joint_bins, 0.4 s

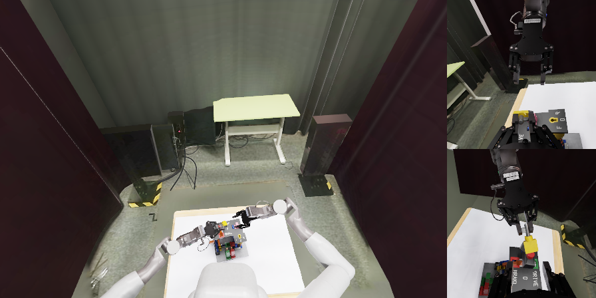R joints 49 53 -52 -94 32 3 65, 420 -69 356, 0 86 -50, 96 13 23, 43. L joints -25 57 51 -113 -32 -2 -20, 409 16 342, 39 -90 -19, -89 -32 -31, 14. Camera -55 -9 1386, 71 -2 -71, -6 -100 -3

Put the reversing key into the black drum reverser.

118 120 127 176 195 164 148 178 159 98 124 154 64 92 132 0
